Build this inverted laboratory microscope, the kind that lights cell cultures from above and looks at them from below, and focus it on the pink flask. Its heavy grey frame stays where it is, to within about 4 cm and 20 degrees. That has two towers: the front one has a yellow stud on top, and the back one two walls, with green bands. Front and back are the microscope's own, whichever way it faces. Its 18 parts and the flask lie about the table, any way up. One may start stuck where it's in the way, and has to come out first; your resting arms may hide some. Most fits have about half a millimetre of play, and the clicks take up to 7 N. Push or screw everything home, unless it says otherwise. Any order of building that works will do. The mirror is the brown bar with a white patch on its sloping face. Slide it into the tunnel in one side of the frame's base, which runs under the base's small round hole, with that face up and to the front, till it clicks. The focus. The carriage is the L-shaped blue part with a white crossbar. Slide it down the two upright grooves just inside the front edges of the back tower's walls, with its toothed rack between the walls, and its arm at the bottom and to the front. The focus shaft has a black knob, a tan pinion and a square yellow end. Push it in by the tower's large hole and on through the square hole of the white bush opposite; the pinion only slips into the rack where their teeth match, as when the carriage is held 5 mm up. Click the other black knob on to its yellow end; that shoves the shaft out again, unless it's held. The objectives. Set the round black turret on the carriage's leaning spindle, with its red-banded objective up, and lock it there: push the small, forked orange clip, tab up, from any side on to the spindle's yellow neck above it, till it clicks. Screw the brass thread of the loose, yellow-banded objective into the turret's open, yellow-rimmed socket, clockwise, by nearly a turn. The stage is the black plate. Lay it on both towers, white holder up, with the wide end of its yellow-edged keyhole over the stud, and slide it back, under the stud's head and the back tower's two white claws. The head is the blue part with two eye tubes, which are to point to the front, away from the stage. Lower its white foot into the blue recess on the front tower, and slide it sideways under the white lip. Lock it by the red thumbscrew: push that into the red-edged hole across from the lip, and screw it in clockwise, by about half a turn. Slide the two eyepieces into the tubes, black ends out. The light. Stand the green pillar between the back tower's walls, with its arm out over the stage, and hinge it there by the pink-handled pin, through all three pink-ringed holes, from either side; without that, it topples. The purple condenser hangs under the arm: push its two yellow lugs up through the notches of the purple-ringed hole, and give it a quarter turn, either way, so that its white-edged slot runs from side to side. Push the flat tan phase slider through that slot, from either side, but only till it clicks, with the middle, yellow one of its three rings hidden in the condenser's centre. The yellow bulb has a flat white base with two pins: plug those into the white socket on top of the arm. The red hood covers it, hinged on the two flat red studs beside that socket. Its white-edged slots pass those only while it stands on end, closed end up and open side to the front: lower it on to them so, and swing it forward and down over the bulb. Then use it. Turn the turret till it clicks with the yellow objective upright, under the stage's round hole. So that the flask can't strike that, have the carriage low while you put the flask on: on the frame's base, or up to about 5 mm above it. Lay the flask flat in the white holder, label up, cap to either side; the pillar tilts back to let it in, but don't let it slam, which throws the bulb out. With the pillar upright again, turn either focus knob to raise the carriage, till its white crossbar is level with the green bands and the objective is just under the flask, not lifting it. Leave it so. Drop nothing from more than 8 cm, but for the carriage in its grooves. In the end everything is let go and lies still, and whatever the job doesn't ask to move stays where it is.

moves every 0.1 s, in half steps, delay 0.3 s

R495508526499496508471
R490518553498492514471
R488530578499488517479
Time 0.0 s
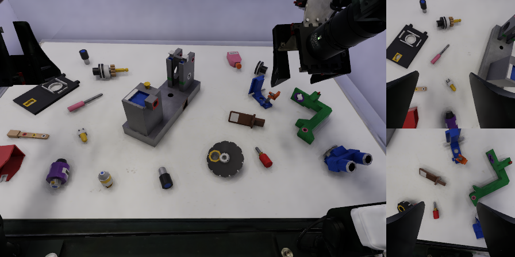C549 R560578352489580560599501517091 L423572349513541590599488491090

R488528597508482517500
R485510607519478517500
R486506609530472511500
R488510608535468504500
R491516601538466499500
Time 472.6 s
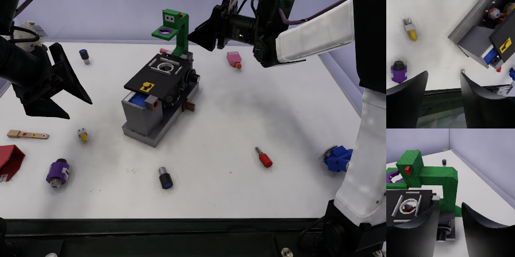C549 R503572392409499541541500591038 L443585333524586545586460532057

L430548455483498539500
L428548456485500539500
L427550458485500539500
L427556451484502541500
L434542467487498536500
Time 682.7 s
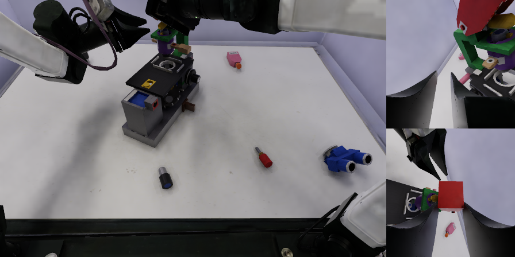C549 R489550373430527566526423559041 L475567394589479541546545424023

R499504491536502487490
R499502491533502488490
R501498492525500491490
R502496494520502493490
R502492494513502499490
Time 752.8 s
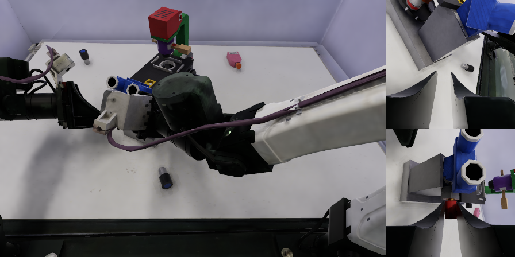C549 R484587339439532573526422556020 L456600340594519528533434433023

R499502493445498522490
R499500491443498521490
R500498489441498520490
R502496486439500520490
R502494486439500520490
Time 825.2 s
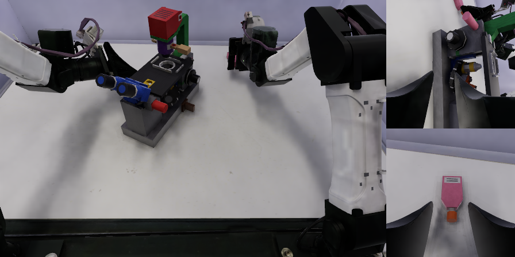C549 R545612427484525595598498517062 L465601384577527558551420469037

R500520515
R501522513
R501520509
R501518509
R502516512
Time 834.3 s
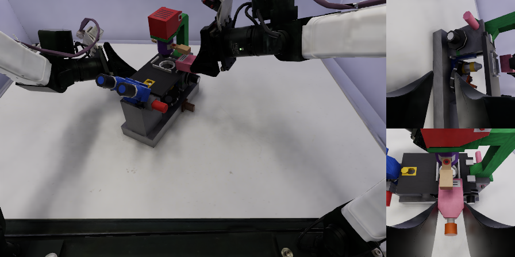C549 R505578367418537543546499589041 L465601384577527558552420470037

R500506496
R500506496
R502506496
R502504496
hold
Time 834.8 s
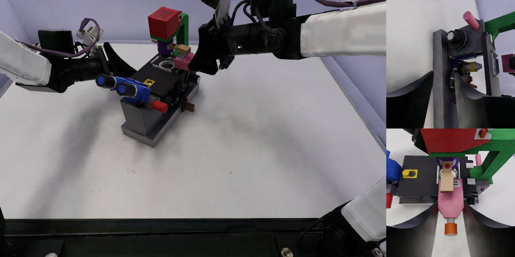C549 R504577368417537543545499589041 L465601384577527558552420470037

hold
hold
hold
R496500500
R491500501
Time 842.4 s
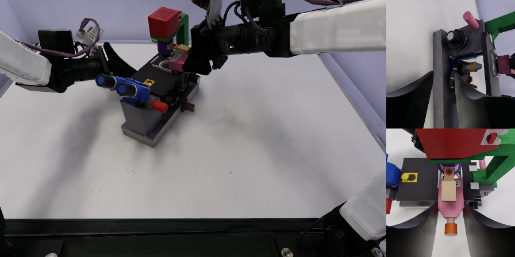C549 R501579369418539541545500589041 L465601384577527558552420470037

hold
hold
R503504499
R502506501
R502506501
R502508501
R502508501
R502508501
R502506501
R502504501
R502504501
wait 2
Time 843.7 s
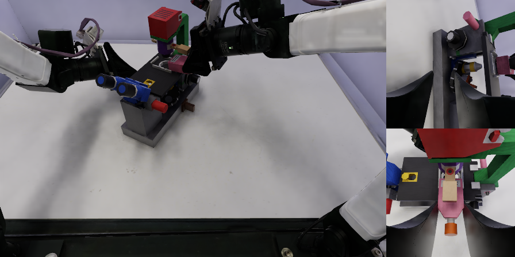C549 R500580368418539541545500589042 L465601384577527558552420470037

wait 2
R498502504
R496500505502500501490
R492500508
R489502510
R486502512
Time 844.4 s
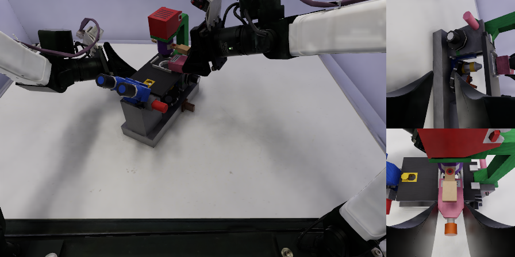C549 R500580368418539541545500589042 L465601384577527558552420470037

R483502514
R481502514
R500500500500500500490
R500500500
hold
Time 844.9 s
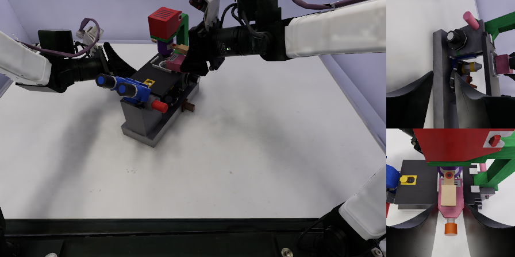C549 R498580370417537541544500590042 L465601384577527558552420470037

hold
R501498498
R498498499
R495498502
R491498505
R485498509
R480500511
R480498511
R479500513
R500500500500500500490
R500500500
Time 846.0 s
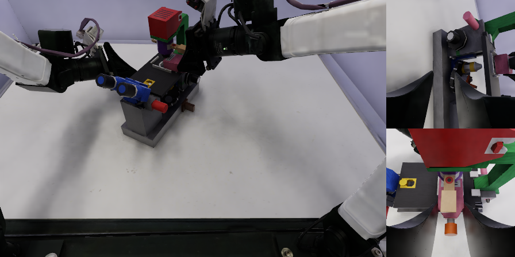C549 R497580370416536541544500590042 L465601384577527558552420470037

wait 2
R500496500
R501492503
R498492506
R494492508
R487492510
R484492513502502501490
R484494513
R481494514
R478494515
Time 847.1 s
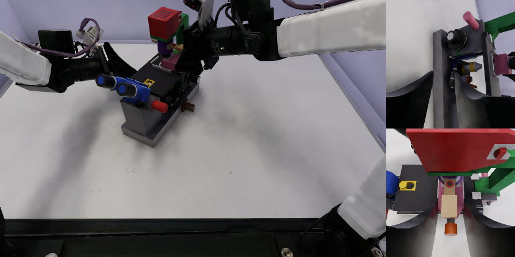C549 R496580371416536541544500590042 L465601384577527558552420470037

R480494515
R478494516
R478496516502500501490
R480494515
R481496514
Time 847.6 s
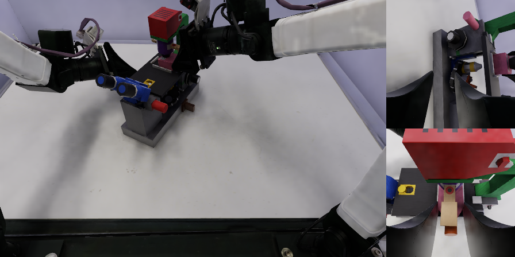C549 R494581372416535541544500590042 L465601384577527558552420470037

R479496513502502501490
R479496513
R479496513
R482498512
R484498511
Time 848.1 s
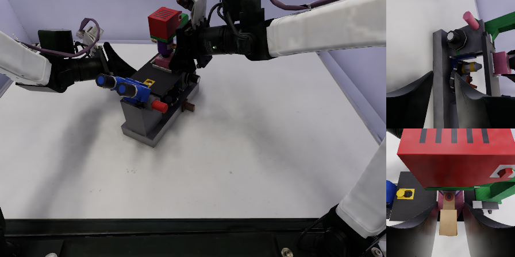C549 R491581373416534541544500590042 L465601384577527558552420470037

R487498510
R490498509
R491498507
R491498507
R493498506
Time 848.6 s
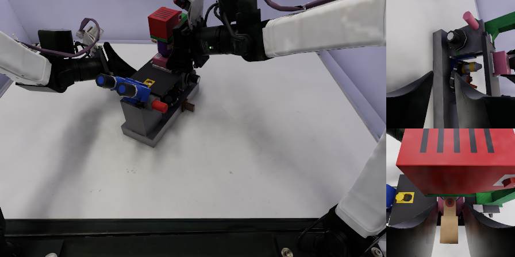C549 R490581374416534542544499590042 L465601384577527558552420470037

R496498505
hold
hold
hold
hold
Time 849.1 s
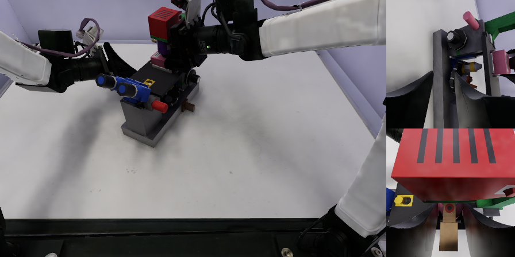C549 R489581375416534542544499590042 L465601384577527558552420470037

R501498498501500503490
R501498498502500505490
R501500498503500508490
R503500499505500509490
R503502499507500509490
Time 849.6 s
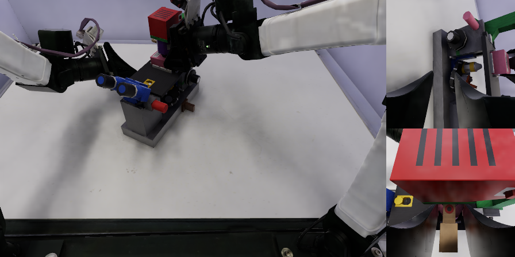C549 R489581375416534542544499590042 L465601384577527558552420470037

R503500499508500512490
R500500500500500500490
R500500500500500500490
hold
hold
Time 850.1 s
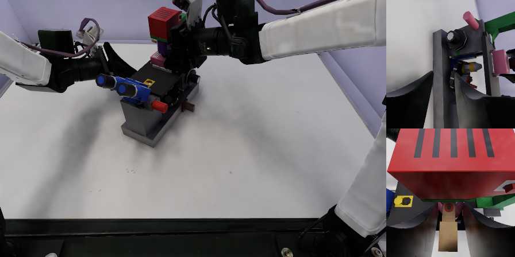C549 R489581375415531542544500590042 L465601384577527558552420470037

hold
R500498500502500501490
R501496498503500503490
R501496498504500506490
R501496498504500506490
R503496499504502506514
R503496499504502506512
R503496499504502506512
R501496498504500506500
R511494494504500506500
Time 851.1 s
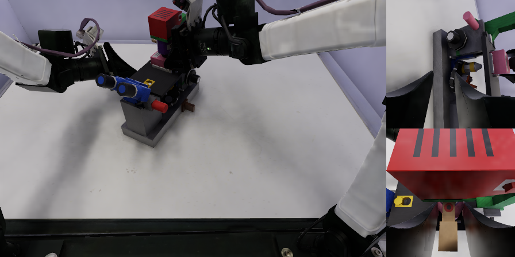C549 R489581375415531543545500589052 L465601384577527558552420470037

R521494487
R529494482
R534492476
R538480477
R543480477
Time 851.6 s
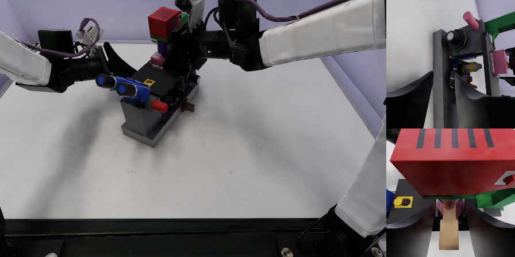C549 R490583374415529544546500589053 L465601384577527558552420470037

R549480473
R552480470
R560472461504490500500
R565464454509486499500
R569470462522480499487
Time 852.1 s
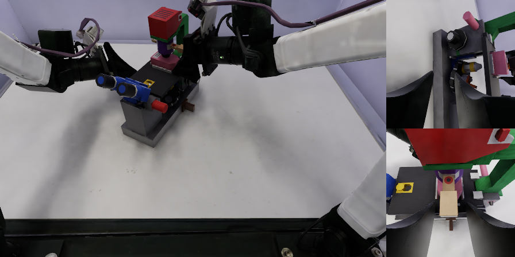C549 R496583371415529545547502588053 L465601384577527558552420470037

R567480470535474500487
R549512502544474499490
R531532529555476500500
R509522530548480501500
R502534536548486501500
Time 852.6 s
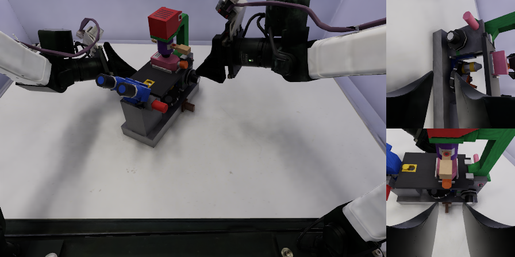C549 R510580366414526543544495590041 L465601384577527558552420470037

R502532540553490503500
R504522541551492502500
R508534538549494502500
R508524532549496502500
R506518527549496502500
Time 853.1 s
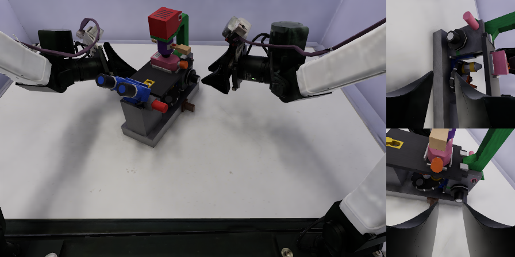C549 R512591372411517542537475589041 L465601384577527558552420470037

R505508518539498501500
R508502512534498502500
R507498509532498503500
R509506508528498501500
R509514504520500500500
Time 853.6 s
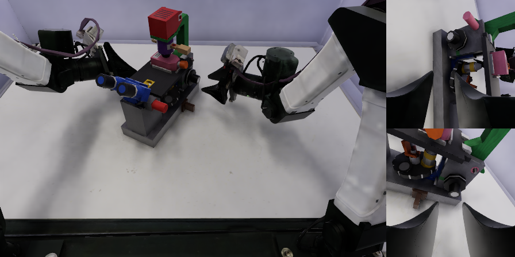C549 R513600377410507544537458583041 L465601384577527558552420470037

R502504505516500498500
R496494509513500499500
R491494511512500498500
R493500512507500499500
R490500513
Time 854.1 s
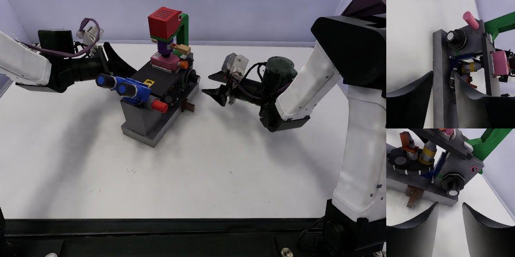C549 R514601378410502544538450578041 L465601384577527558552420470037

R487496516
R487492516507500499500
R490490518507500499500
R495490517507500499500
R497492518507500499500
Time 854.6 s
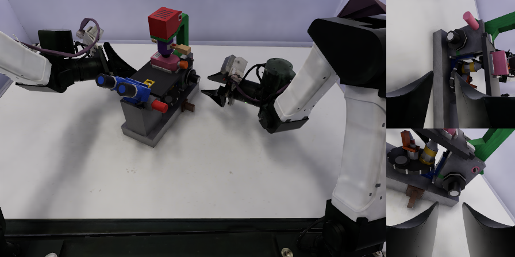C549 R513603378410502544537450578041 L465601384577527558552420470037

R497492516
R497492516
R498494514
R499498508
R501504503
R500506500
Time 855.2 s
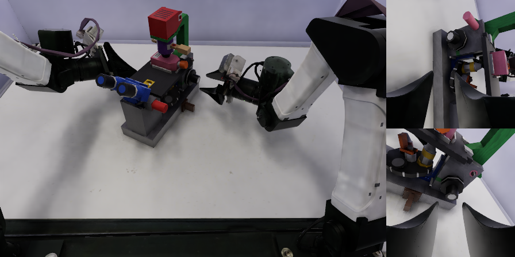C549 R512601380410501544537447577041 L465601384577527558552420470037

R501506498
R501506498
hold
hold
hold
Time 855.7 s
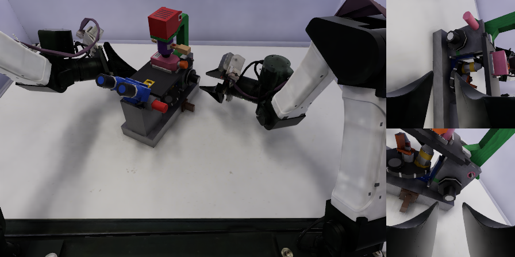C549 R512601380410500544537446576041 L465601384577527558552420470037

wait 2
R489500504497502503500
R482500507
R483500510
R480496511496502505500
R482496512496502505500
R481496514495502507500
R485496509496502505500
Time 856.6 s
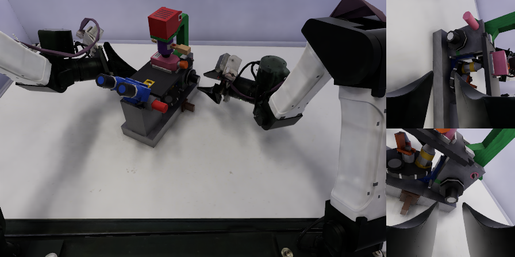C549 R510602381410501544537447577041 L465601384577527558552420470037

R485496509494502504500
R485494509496502505500
R483492510496502505500
R483494508496502505500
R489496506496502505500
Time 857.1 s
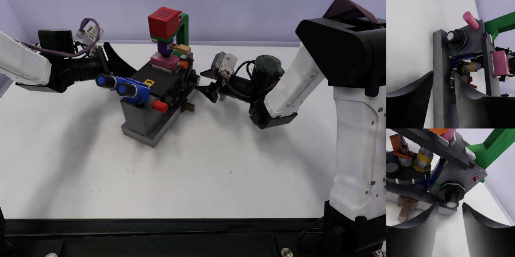C549 R507602382410501544538449577041 L465601384577527558552420470037

R494496504
R496496505
R497494503
R497492503
R497492503
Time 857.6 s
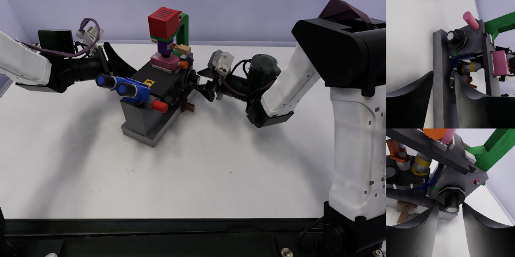C549 R506602383410500545539451578041 L465601384577527558552420470037

R497492503
R497494501
hold
hold
hold
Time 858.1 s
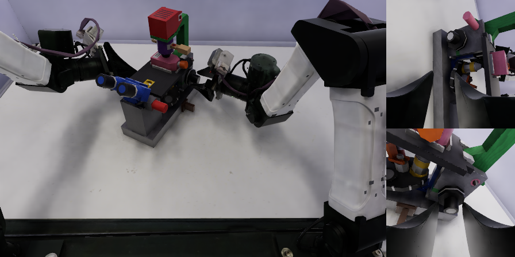C549 R505602384411500545540452578041 L465601384577527558552420470037

R500498500503500499460
R500498500503500499460
R500498500503500499474
R501498498503500499477
R501498498503500499477
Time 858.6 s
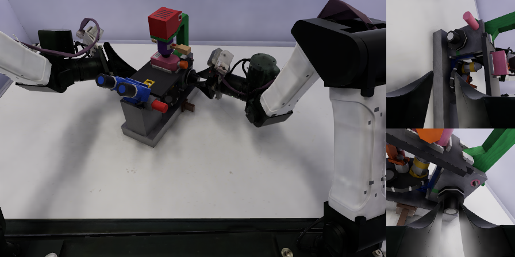C549 R505602384411500545540452578025 L465601384577527558552420470037

R501498498503500499477
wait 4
R500498500492500503490
R502498501483500508490
R502498501475500513490
R502498501467498516490
R503498503462498518490
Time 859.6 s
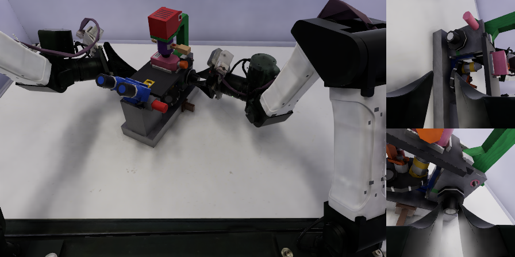C549 R505602384411500545540452578024 L465601384577527558552420470037

R501498503459498519490
R499498502456498520490
R499498502454496521490
R498500504454496521490
R498500504452496521490
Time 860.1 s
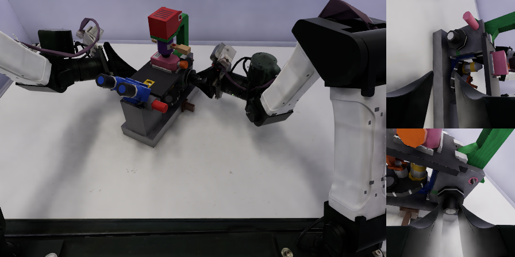C549 R505602384411499546544465583024 L465601384577527558552420470037

R498500504454496521490
R500500504454498521490
R500500504454498521490
R500500504453498523490
R500500504453498523490
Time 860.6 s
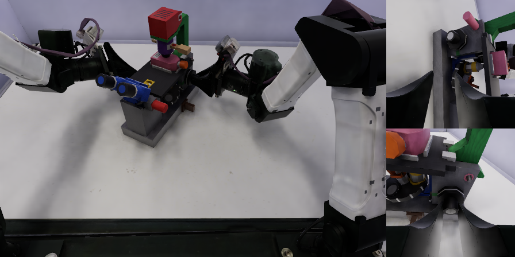C549 R505602384411499546545487588024 L465601384577527558552420470037

R500500504453498523490
R498500504453498523490
R500502504451498522490
R500502504451498522490
R500502504451498522490
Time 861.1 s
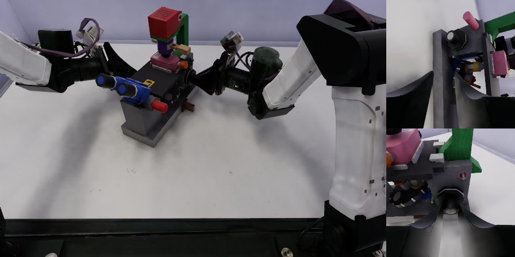C549 R505602384411500546546511588024 L465601384577527558552420470037

R500502504453498523490
R500502504454498521490
R502502505454498521490
R502504505452498521490
R502504505451498522490
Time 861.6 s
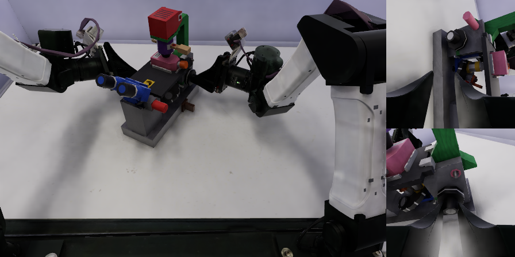C549 R505602384411500546543532584024 L465601384577527558552420470037

R500504504451498522490
R500504504455498520490
R500504504457498519490
R502504505463500515490
R502504505468500513490
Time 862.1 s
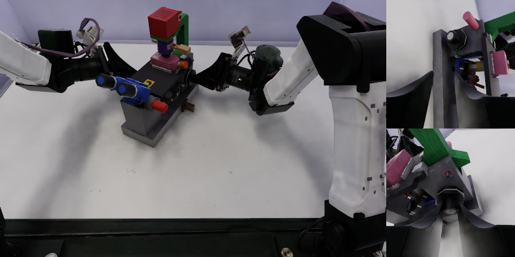C549 R506602385411500545539552576024 L465601384577527558552420470037

R502504505474500510490
R502504505476500509490
R502504505479500508490
R502504505482500507490
R503502503484500506490
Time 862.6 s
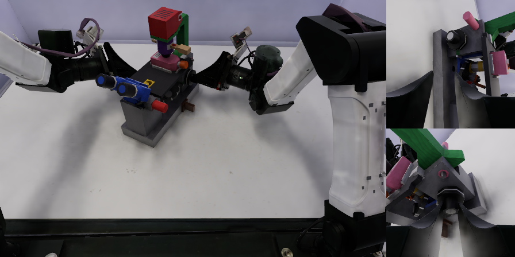C549 R506602385411500546535563569024 L465601384577527558552420470037

R503502503485500504490
R503502503488500503490
R501502503492498503490
hold
hold
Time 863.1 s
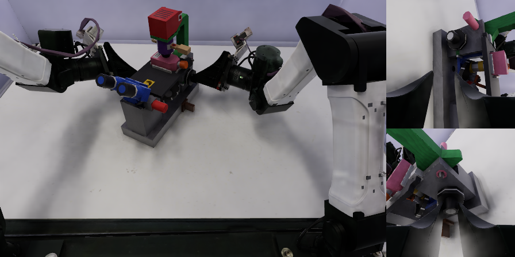C549 R506602385411500546534568565024 L465601384577527558552420470037

hold
hold
hold
R502502501501502498521
R500502500500500500521
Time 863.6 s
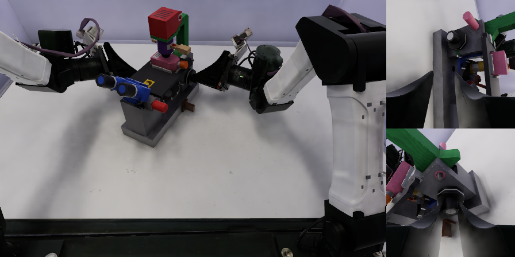C549 R506602385411500545532570564024 L465601384577527558552420470037

R500502500500500500520
hold
R515504491
R526504485
R525504482
R531504479
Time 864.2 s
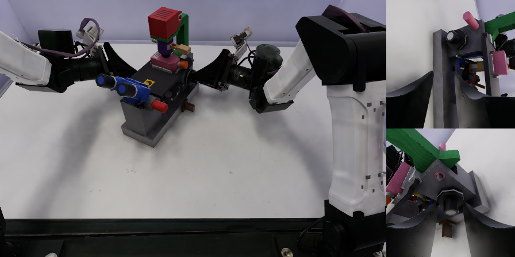C549 R506602385411500545532571563043 L465601384577527558552420470037

R530500476
R527494472
R524490474
R519486476506498501500
R518480477507498499500
R520478478509498499500
